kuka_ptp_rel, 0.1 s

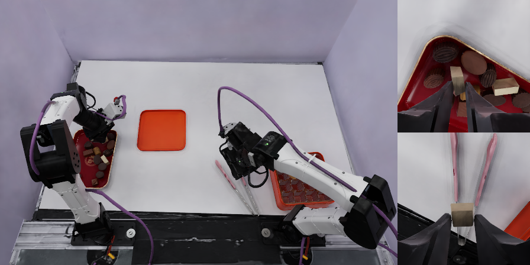R joints 46 71 54 -51 4 15, 174 -130 113, 32 22 -92, 51 -86 -2, 27. L joints 13 105 74 -54 21 72, 334 353 53, 16 -32 -93, -87 -50 3, 14. Camera -186 -1 951, 52 0 -86, -1 -100 0

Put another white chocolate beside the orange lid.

R: PTP_REL {A1 -5.25, A2 -6.06, A3 -2.32, A4 -3.61, A5 -0.52, A6 -1.48}
R: GRIP(16.5)
L: PTP_REL {A1 -3.88, A2 -2.02, A3 -1.26, A4 -0.47, A5 -0.11, A6 -1.04}
L: GRIP(0.0)
